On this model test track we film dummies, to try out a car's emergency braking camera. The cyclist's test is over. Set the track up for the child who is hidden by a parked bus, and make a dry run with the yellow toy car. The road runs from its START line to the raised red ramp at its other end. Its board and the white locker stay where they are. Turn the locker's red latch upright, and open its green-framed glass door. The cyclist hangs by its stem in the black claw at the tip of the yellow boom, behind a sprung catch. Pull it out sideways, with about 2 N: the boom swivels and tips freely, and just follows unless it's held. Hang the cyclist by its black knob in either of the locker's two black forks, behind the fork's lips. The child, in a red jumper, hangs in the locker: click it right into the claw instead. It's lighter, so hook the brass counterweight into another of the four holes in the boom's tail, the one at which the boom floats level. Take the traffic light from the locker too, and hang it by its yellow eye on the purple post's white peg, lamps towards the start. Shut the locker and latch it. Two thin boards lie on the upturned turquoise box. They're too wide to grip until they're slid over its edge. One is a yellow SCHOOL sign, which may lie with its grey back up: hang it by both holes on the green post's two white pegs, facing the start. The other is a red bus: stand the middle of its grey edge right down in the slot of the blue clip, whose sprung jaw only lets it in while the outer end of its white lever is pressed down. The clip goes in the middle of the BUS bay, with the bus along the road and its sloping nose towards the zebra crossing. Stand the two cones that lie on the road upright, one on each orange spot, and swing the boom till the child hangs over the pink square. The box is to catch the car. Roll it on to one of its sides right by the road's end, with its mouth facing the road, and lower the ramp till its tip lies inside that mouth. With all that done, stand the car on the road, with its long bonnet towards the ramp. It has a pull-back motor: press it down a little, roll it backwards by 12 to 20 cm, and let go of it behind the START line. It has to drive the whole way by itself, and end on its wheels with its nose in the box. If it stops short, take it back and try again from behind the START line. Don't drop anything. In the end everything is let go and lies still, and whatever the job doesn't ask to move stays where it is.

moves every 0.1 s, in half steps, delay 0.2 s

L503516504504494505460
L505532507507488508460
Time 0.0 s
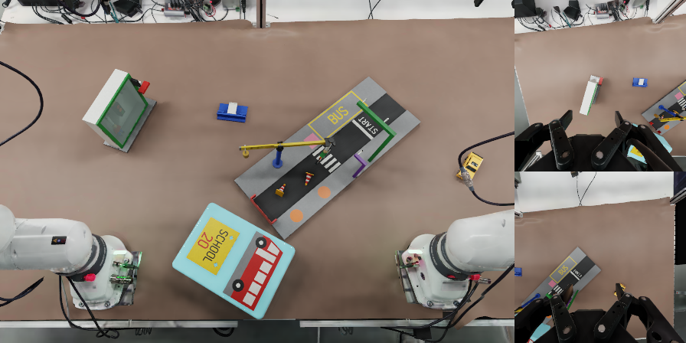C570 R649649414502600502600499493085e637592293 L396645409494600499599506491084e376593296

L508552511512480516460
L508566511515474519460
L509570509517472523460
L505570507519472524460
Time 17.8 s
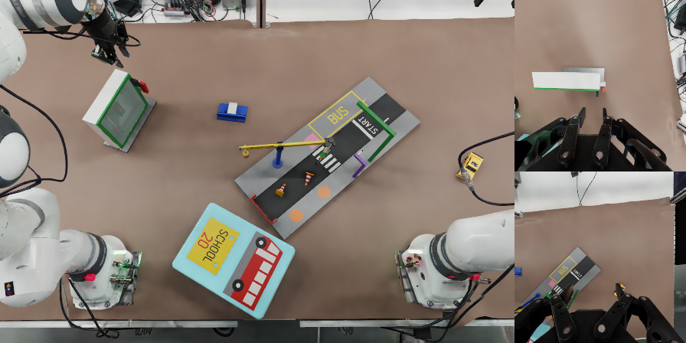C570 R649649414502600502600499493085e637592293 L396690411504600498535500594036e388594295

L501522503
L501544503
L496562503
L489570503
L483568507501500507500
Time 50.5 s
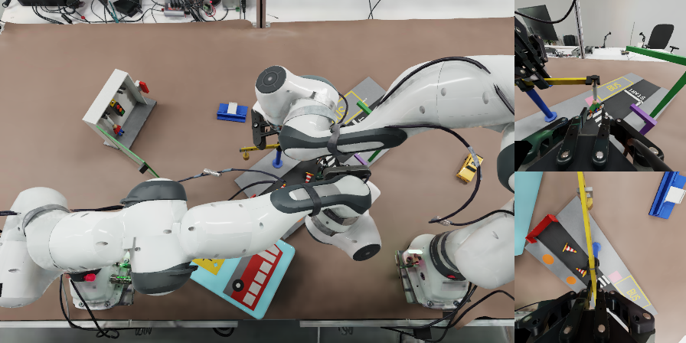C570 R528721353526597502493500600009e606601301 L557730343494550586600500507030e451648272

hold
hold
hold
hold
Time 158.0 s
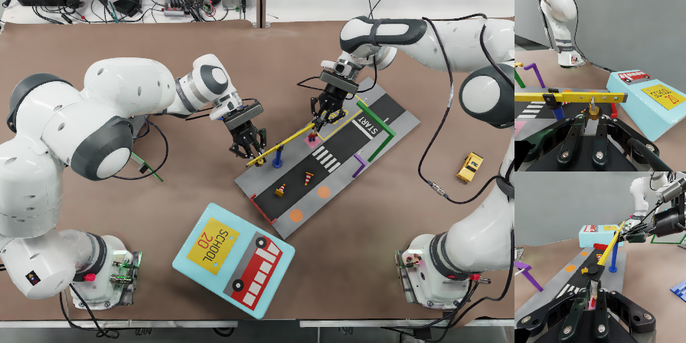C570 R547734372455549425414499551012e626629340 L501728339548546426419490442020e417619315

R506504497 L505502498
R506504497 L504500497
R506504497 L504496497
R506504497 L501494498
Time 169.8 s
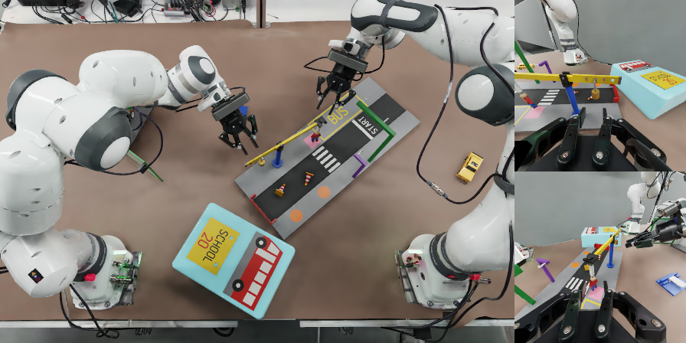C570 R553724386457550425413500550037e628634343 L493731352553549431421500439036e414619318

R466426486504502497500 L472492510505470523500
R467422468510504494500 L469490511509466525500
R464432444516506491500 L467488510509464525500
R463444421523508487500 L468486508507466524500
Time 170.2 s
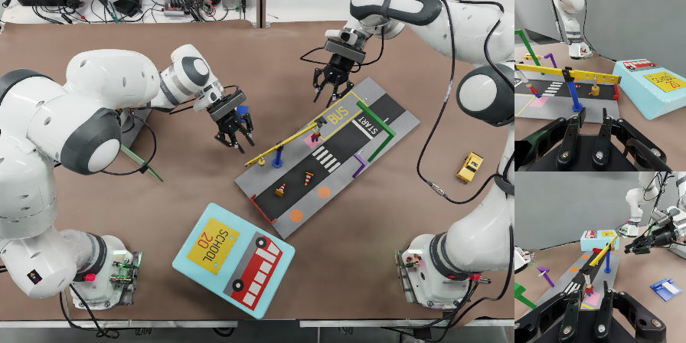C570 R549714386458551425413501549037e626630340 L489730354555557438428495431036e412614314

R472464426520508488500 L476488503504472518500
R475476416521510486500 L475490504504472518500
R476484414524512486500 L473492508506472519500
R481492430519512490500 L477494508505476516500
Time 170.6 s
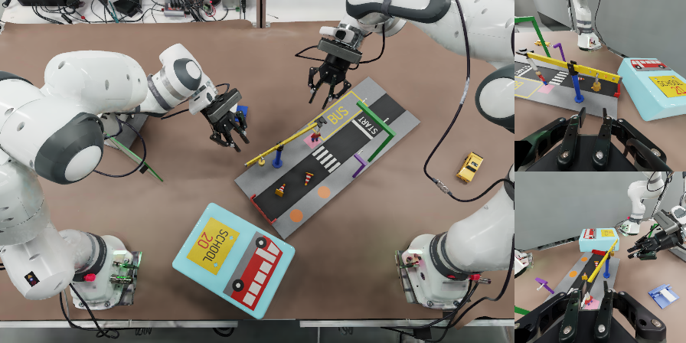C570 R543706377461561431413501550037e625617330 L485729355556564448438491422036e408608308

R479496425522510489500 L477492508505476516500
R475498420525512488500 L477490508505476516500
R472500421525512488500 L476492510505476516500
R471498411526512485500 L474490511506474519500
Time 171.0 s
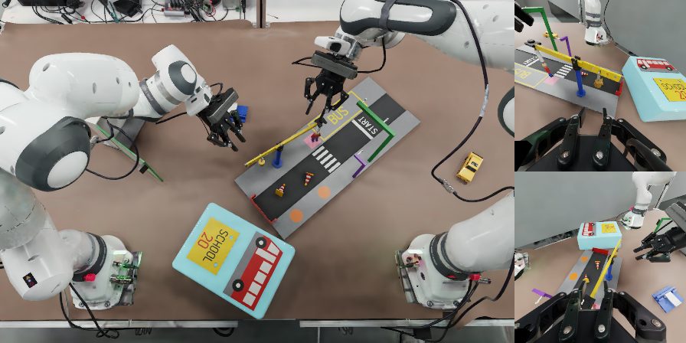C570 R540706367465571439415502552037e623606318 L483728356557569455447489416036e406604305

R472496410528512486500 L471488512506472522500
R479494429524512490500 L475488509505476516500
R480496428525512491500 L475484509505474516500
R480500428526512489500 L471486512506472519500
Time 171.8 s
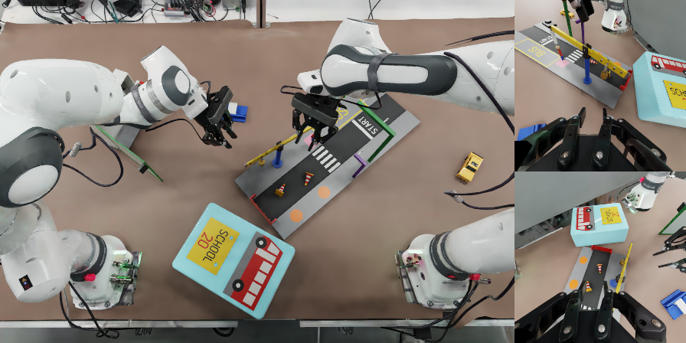C570 R531708344474587457417503556037e620594293 L477727358552580469466487407036e400598297

R483516439520508493500 L474486511505474516500
R484522437522508494500 L471484512507470517500
R487536436520508493500 L469482515506470519500
R490548435520506493500 L470482513507470517500
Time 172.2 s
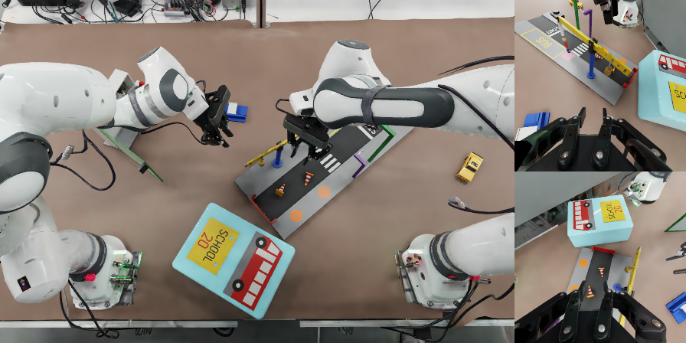C570 R528712334478591465419503559037e619592286 L473727360548585477477487404036e397596295

R494550440517506493500 L474480511508472515500
R495556447516504495500 L471482512508470515500
R495560454516504495500 L468482512508468518500
R495544472513504498500 L476484510507474513500
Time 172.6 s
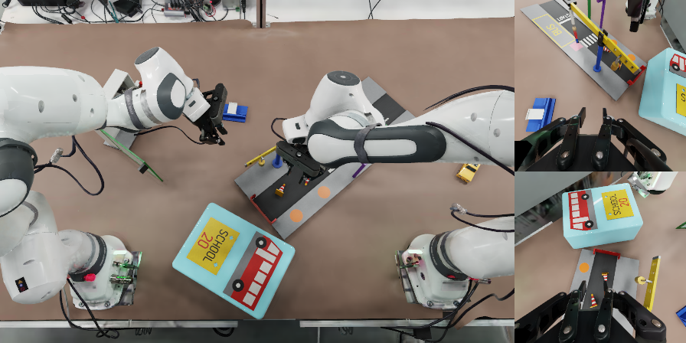C570 R526721322482594472421502561037e618591282 L469725361541590485489489401036e393595292

R490554481510504499500 L475482512507470513500
R486568488507502499500 L472482514506468515500
R485558494 L477484513505472512500
R482568513 L476482514506470510500
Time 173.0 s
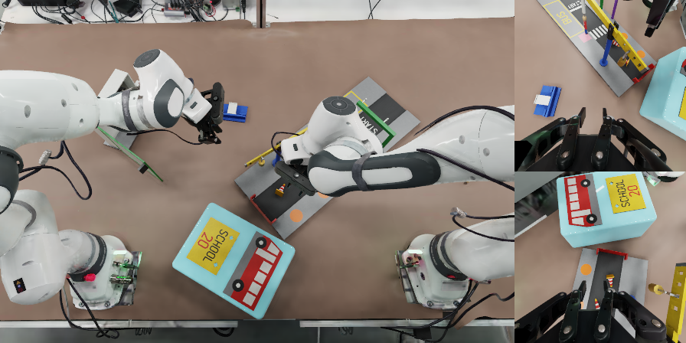C570 R527728318484597479421501562037e616592283 L465725362534594493502491400036e390593290

R481572535499502502500 L472482514506466510500
R482558538 L474484513505470507500
R480554546 L475482512505470507500
R475548550 L474482513505468507500
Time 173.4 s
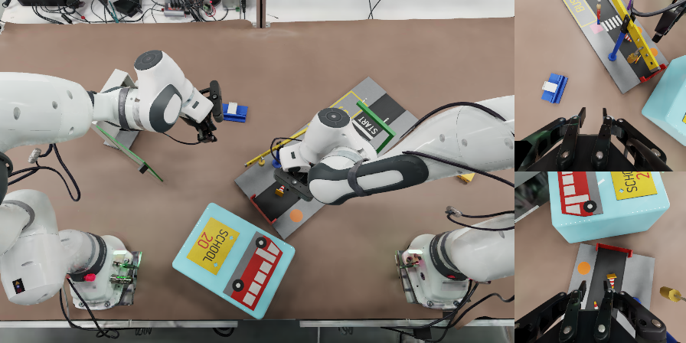C570 R527738319486597480421501561037e614594291 L461724364527596499515494401036e388592289

R474532543 L468482517504460509500
R475520530 L465482518505456507500
R475510516 L463484518504454505500
R478502511 L460484519504454502500
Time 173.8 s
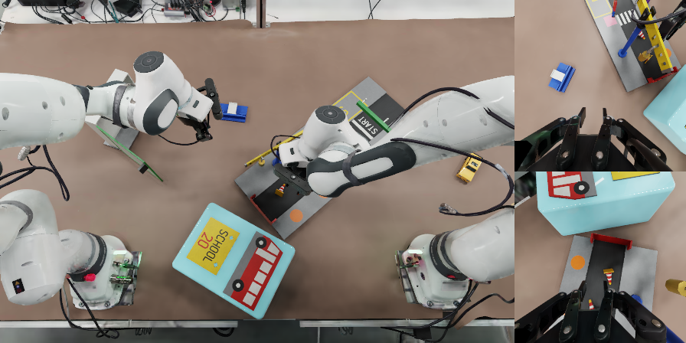C570 R527744324485597479421502562037e611598299 L457723365520598504530498405036e385592288

R485500508 L460486519502456501500
R493500505 L459486521503456499500
R498502504 L458486523503454499500
R501502503 L458486523504454497500
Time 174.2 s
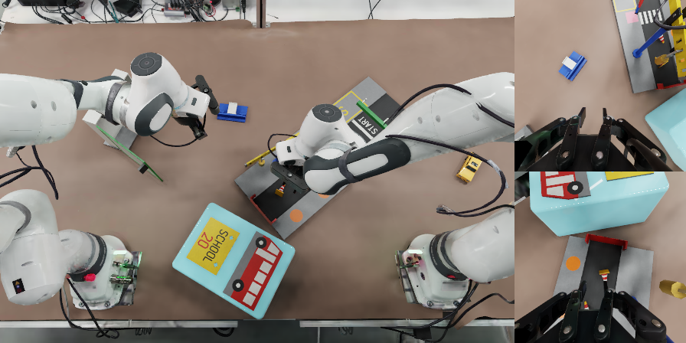C570 R524743325484597479421500562037e610599300 L451723367515598508548500413036e382591287

L470486518502464496500
L473486517503468495500
L475486516503470495500
L475488516502470496500
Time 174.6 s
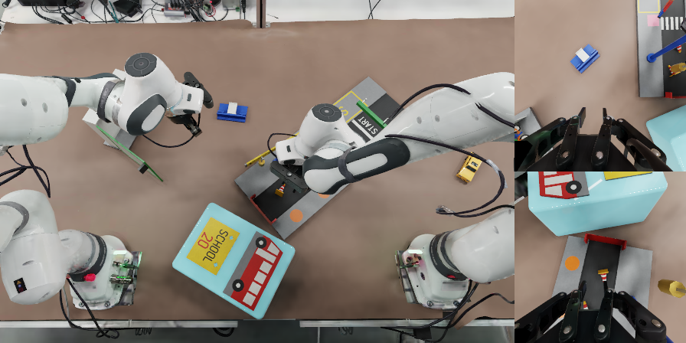C570 R524744326484597479422500562037e610599301 L446722369513599511563500422036e379591287

L475488516502472496500
L477488517502472496500
L477486517502472496500
L477486517504474497500
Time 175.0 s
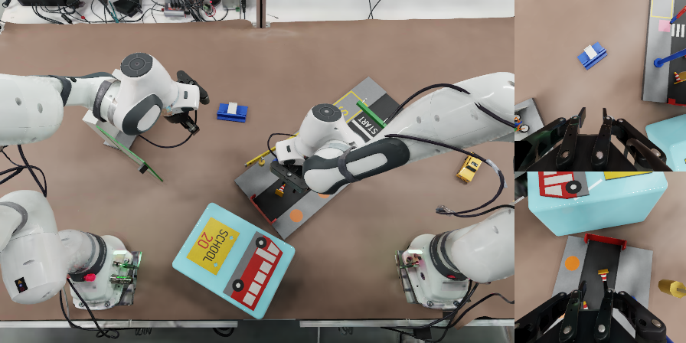C570 R524744326484597479422500562037e610599301 L443723370511599512571500430036e378591286

L483486514505480496500
L489486512503486495500
L493486510503490495500
L495488509503492495500
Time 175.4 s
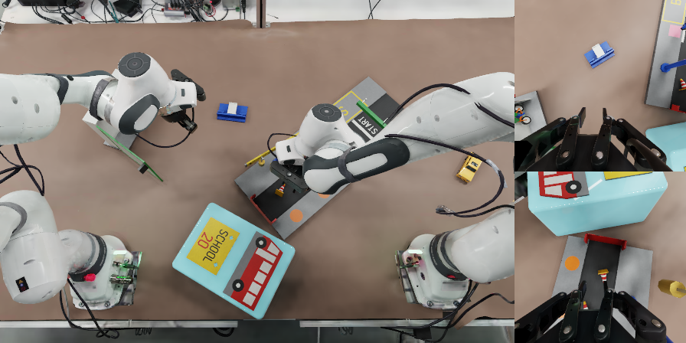C570 R524744326484597479422500562037e610599301 L441723370510599513576501435036e377590286

L497488510503492495500
L497488510503492495500
L495488509502492496500
L497492505
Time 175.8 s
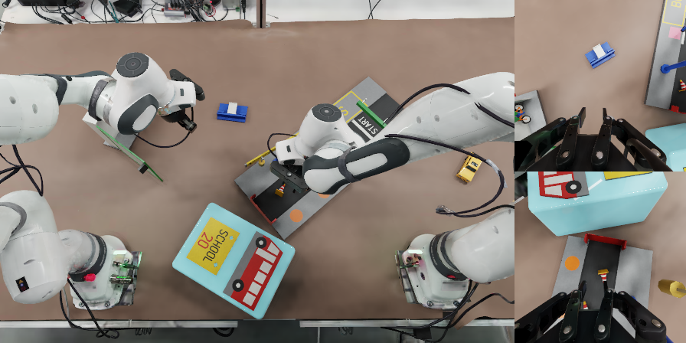C570 R524744326484597479422500562037e610599301 L441722371511598514577500436036e377590286

L498496504
hold
hold
hold
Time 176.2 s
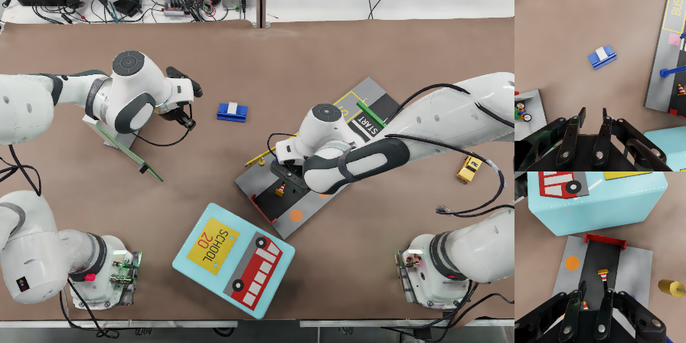C570 R524744326484597479422500562037e610599301 L440721372512598515579500439036e375590285

hold
L488502505500490500500
L477502508499478502500
L466502511499468502500
L463500514500464500500
L461498513500464500500
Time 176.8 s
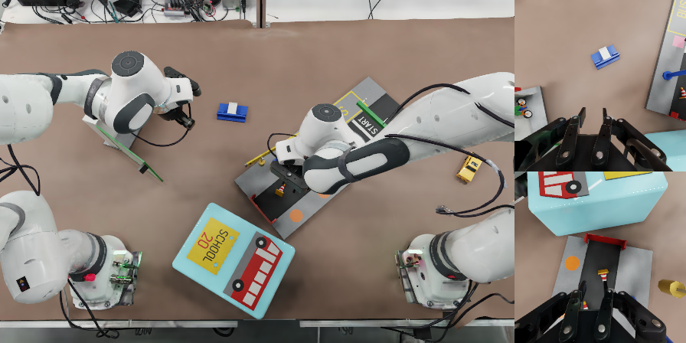C570 R524744326484597479422500562037e610599301 L438721373510598516584500446036e375590285

L462496511500464500500
L463496509500464500500
L464496508500464500500
L464496508500464500500
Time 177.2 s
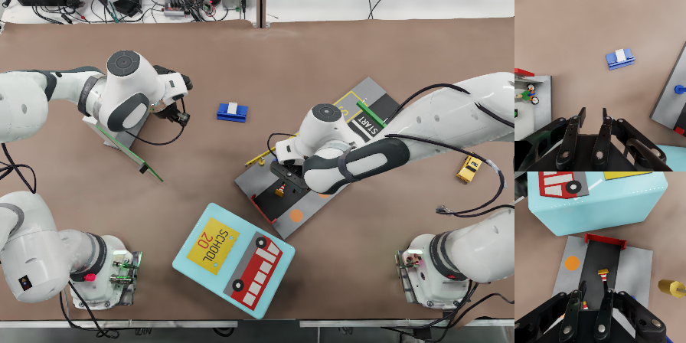C570 R524744326484597479422500562037e610599301 L432721375506598518593501463036e374590285

L464498508500464500500
L462498507502462501500
L461498508504460502500
L461496508505460503500
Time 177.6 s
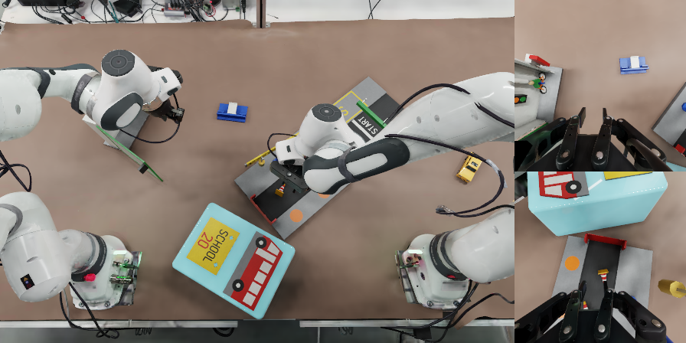C570 R524744326484597479422500562037e610599301 L426721377502598520598501482036e372590285

L461496508507460504500
L462496507509462505500
L462498507509464505500
L463498505510464507500
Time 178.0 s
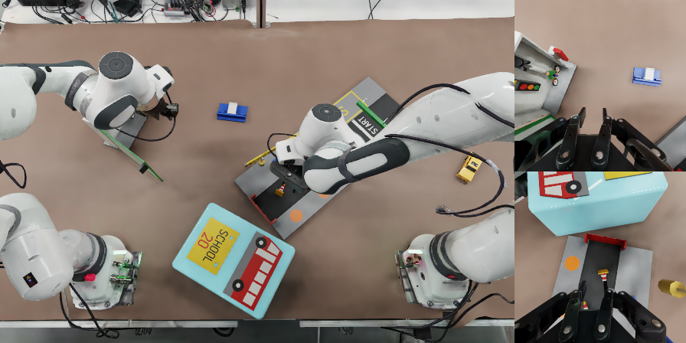C570 R524744326484596479422500562037e610599301 L420721380496597524600504504036e372590284

L464498508510466507500
L461498508511464508500
L459498508512464511500
L457498508513462514500
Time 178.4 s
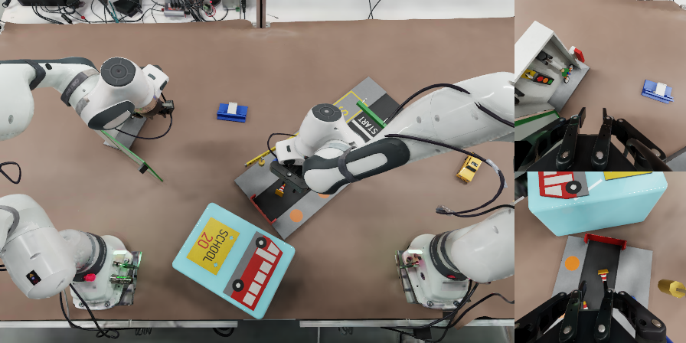C570 R524744326484596479422500562037e610599301 L415722381489595529597505522036e371590284

L457498508513462514500
L458500511513464514500
L458500514511466513500
L462500516511468513500
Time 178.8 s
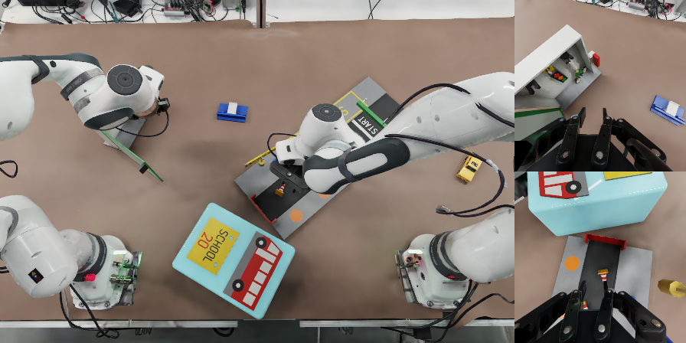C570 R524744326484596479422500562037e610599301 L409722382478592533591507541036e372590283

L463500518510468515500
L463500521512468516500
L464500524512468516500
L467502527512468516500
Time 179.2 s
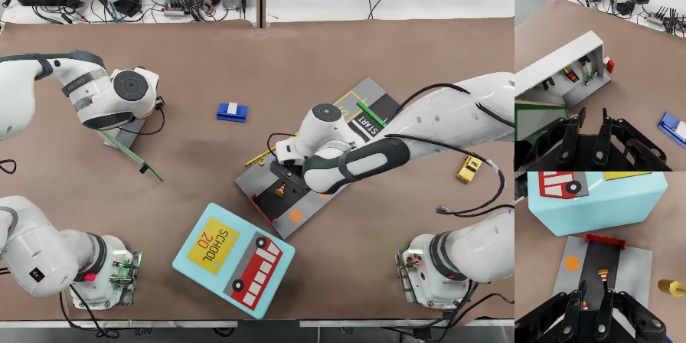C570 R524744326484596479422500562037e610599301 L403722382469589535583507556036e372590283

L466504529512466516500
L467508532511466517500
L468510533511468517500
L468512533513468518500
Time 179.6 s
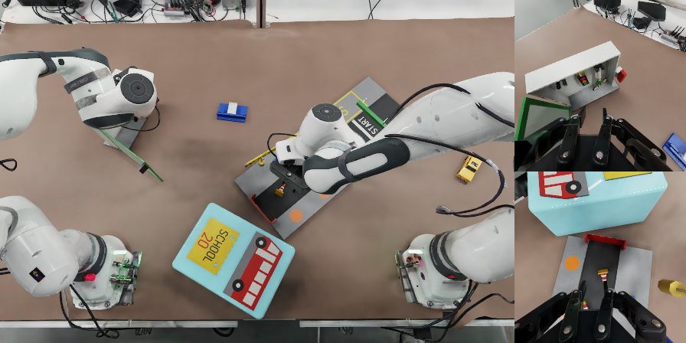C570 R524744326484596479422500562037e610599301 L398720383460585535572505570036e373590284

L468512533513468518500
L468512533513466518500
L468510533511468517500
L478510531508474515500
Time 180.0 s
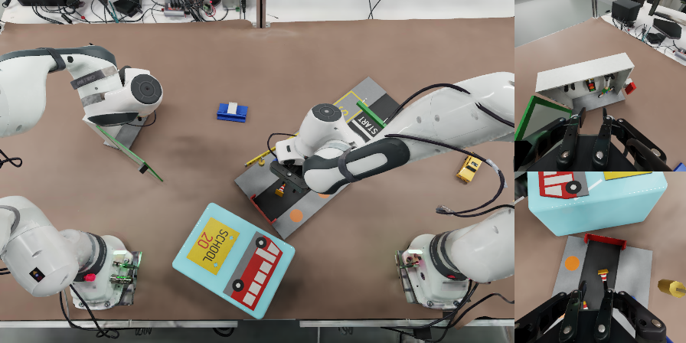C570 R524744326484596479422500562037e610599301 L393721385450580533559503581036e376590286

L482510529508478515500
L484508525506480515500
L485508524506480515500
L489508521504484514500
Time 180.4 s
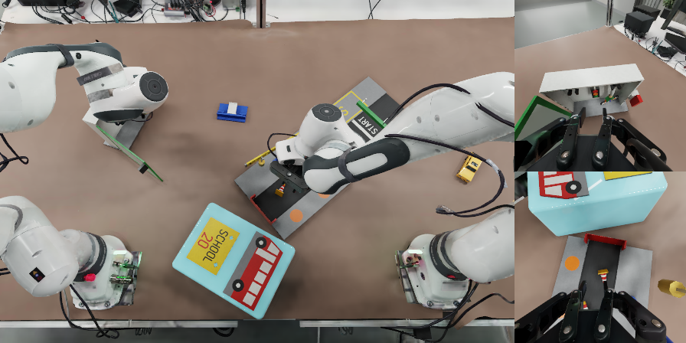C570 R524744326484596479422500562037e610599301 L389721387443576530548501588036e379591289

L489508521504482514500
L489510521504482514500
L492510519502486513500
L499510518500490512500
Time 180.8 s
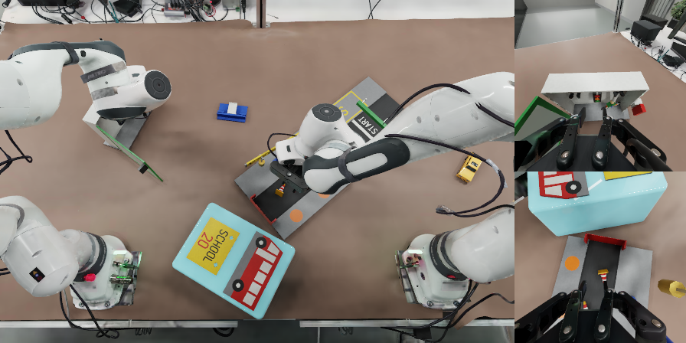C570 R524744326484596479422500562037e610599301 L386721388439574528540498592036e381592291

L503510515497494510500
L505510512498496508500
L506508510496496507500
L506508510496496507500
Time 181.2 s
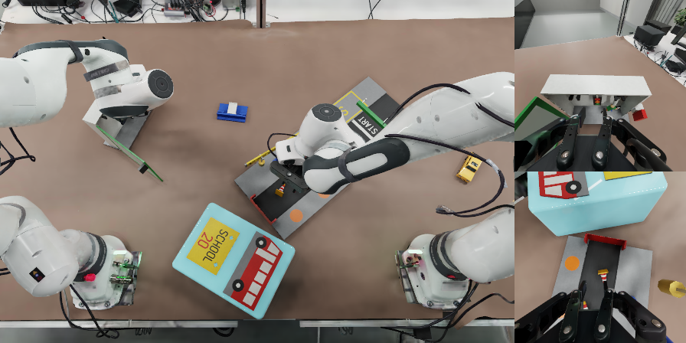C570 R524744326484596479422500562037e610599301 L385721389437572528538498593036e382593293

L507510508496496507500
L509510505497498505500
L507510499
L504506497
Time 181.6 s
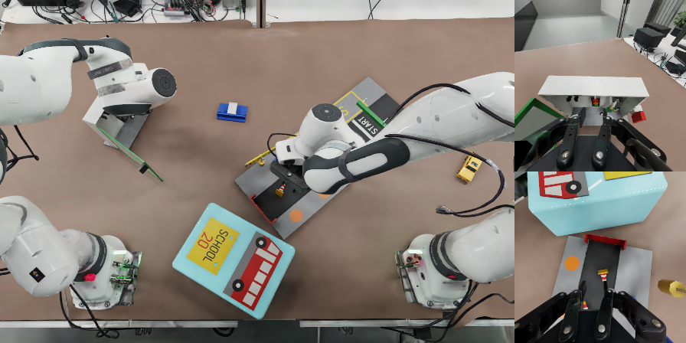C570 R524744326484596479422500562037e610599301 L385721390434570527537499593036e384593295

L500500496
L497496496
L496494495
L496494495
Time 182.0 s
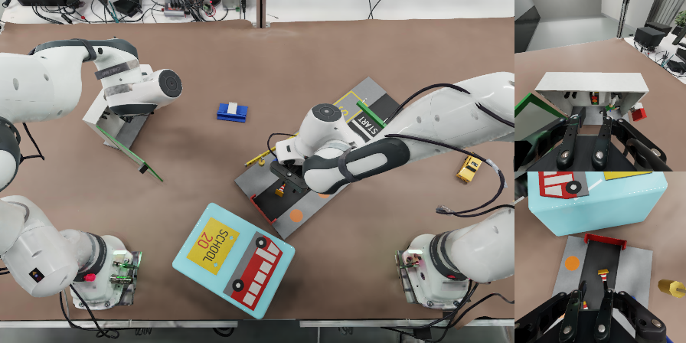C570 R524744326484596479422500562037e610599301 L386723391433570526536500593036e387594296

L496494495
L496494495
L497494496
L497494496
L498496495
L498498495
L497500494
L497502494
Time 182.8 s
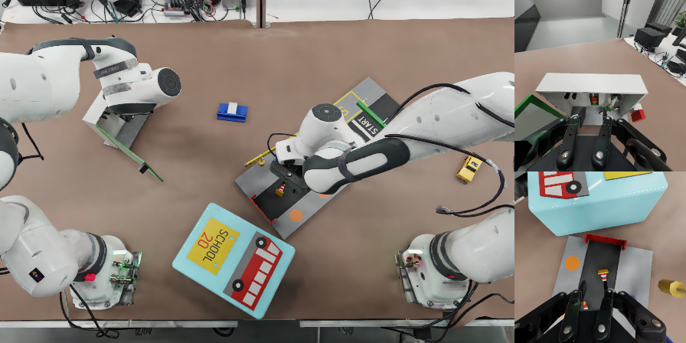C570 R524744326484596479422500562037e610599301 L386722391434570526536499593036e386594296

L498502495
hold
hold
hold
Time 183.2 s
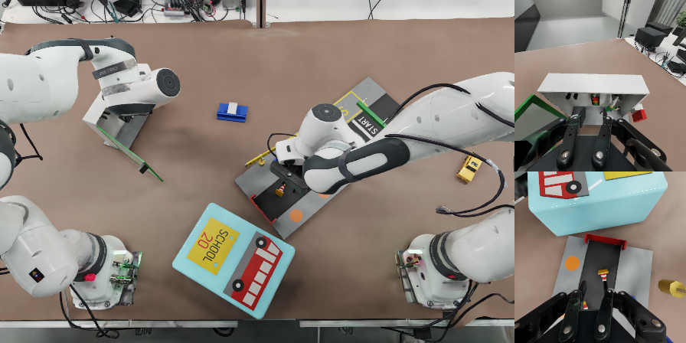C570 R524744326484596479422500562036e610599301 L386722390434570526536500593036e386594295

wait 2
R493516505498504504500
R485532508494508506500
R478544511492510507500
R471552512492510507500
R470544509492508507500
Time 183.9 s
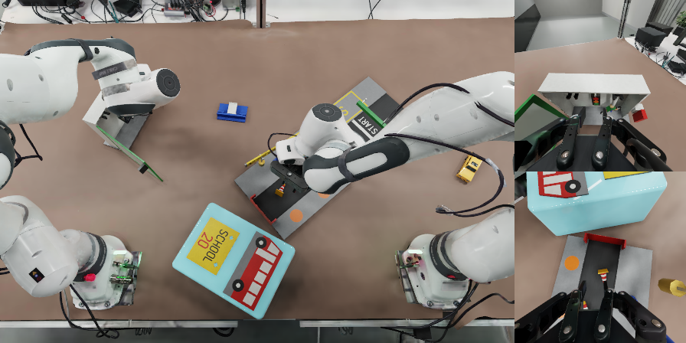C570 R524745326483596479422500563036e610600302 L386722390434570526536500593036e386594295

R467540510494506506500
R466536511497504505500
R471530512
R475530509
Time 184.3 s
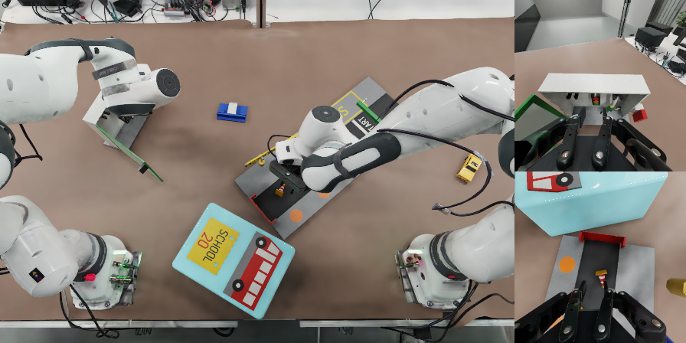C570 R522750326481595476424501565036e608603307 L386722390434570526536500593036e385594295

R476530507
R477526504
R477528504
R478530502
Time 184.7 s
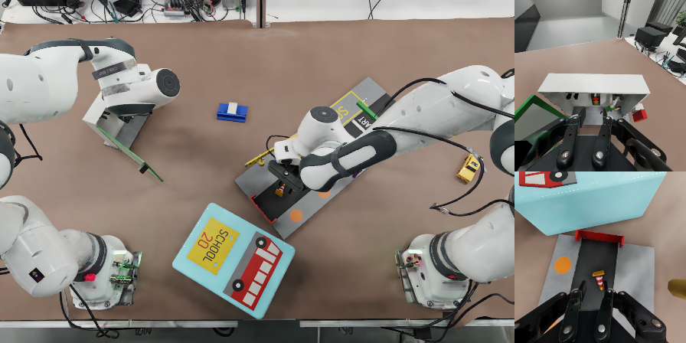C570 R521752327480595476424501565036e607605310 L386722390434570526536500593036e385594295

R478532502
R477534501
R478528502
R480524503
